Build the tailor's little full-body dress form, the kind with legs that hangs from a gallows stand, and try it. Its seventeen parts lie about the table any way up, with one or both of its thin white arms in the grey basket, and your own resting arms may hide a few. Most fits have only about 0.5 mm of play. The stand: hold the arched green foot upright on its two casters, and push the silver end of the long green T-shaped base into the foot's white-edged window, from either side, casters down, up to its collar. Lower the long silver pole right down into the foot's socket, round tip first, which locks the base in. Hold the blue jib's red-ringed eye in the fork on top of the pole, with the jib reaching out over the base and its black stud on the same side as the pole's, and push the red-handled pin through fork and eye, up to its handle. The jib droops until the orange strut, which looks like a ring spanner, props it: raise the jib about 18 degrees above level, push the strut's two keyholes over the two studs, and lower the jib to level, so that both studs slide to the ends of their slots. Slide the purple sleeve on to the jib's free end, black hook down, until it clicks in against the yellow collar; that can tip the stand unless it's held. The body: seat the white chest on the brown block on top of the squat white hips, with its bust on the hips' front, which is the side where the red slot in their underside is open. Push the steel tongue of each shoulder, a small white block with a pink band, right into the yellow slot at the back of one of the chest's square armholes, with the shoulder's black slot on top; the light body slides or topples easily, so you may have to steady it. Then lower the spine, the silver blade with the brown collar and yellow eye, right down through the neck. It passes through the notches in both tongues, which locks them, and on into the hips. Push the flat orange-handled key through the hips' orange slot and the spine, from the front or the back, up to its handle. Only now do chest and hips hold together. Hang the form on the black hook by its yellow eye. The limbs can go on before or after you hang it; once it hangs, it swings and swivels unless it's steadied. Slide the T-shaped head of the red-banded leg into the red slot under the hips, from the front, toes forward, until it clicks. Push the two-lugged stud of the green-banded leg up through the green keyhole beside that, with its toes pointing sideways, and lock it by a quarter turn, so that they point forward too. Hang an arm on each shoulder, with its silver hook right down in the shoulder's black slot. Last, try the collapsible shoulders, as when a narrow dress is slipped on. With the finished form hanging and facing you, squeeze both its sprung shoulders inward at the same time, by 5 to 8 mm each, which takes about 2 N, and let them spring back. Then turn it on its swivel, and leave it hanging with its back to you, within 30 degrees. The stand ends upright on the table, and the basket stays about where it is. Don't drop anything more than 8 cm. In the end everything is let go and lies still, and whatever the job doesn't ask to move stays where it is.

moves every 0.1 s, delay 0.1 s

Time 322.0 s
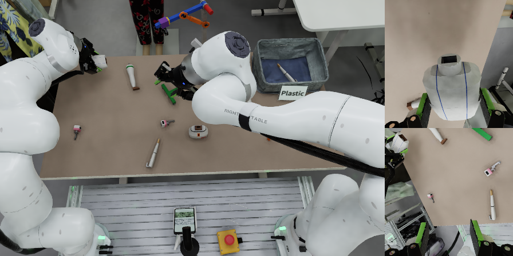C564 R477696383444580523573560468062e604639292 L405749454526592530493471595068e395651321

R500497500 L529488482507535505490
L529488482508535504490
L530488480508535504490
L528487480508535503490
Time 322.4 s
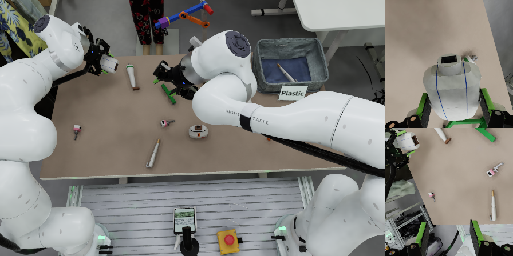C564 R477696383444579524573561468062e604639292 L419744446534591524546462580068e396648317

L527486479509535503490
L526486478510535502490
L526487477510535501490
L525487476510534501490
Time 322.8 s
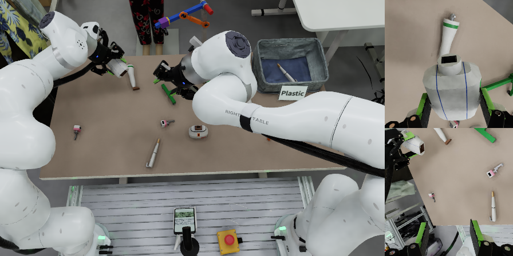C564 R477696383444579524573561468062e604639292 L430739438540590517578456544068e397646313

L524486476511534500490
L524486475511534499490
L523486474511534499490
L522486475512534499490
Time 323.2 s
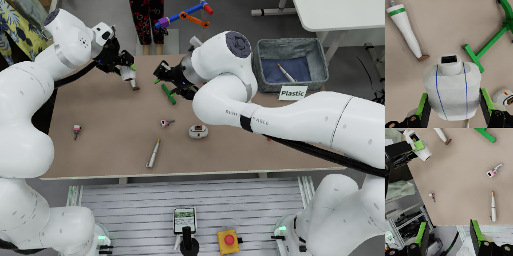C564 R477696383444579524573561468062e604639292 L442733426548588508587454483068e398644307

L523486473513534498490
L521486472513534497490
L520487471513534496490
L519486472513533496490
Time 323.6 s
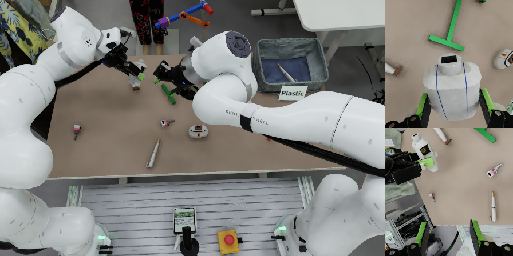C564 R477696383444579524573561468062e604639292 L452727414552585499562461432068e400642302

L518487471513533496490
L518486470513533495490
L517486469513533494490
L515487469513533493490
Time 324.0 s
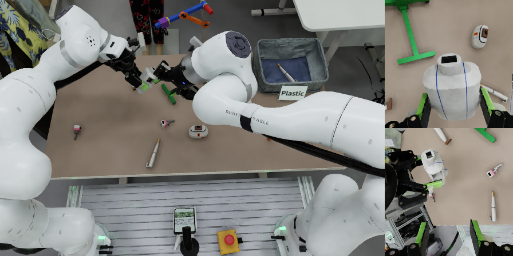C564 R477696383444579524573561468062e604639292 L460721402555583488516476404068e400641297

L514487469513532492490
L511489473512528493490
L509490475511525494490
L506493481507519495490
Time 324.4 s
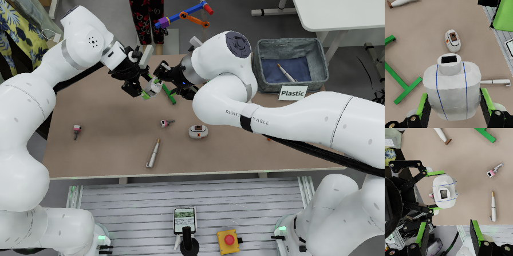C564 R477696383444579524573561468062e604639292 L466716391556580479471495405068e401640292

L504495487505512496490
L500498495503506498490
L499499497
hold
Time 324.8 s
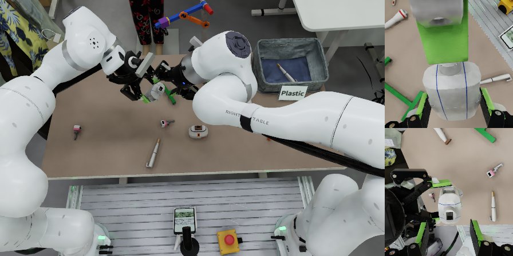C564 R477696383444579524573561468062e604639292 L467715388556579476460501408068e401640290

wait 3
R496507502
R492513505
R487517508
R487516508
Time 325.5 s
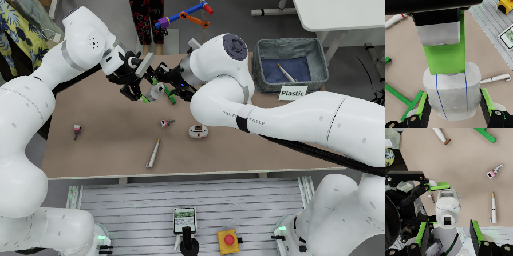C564 R475701384445580524573561468062e601639293 L467715388556580476460501408068e401640290

R488513506
R490512505
R491510504
R493508504
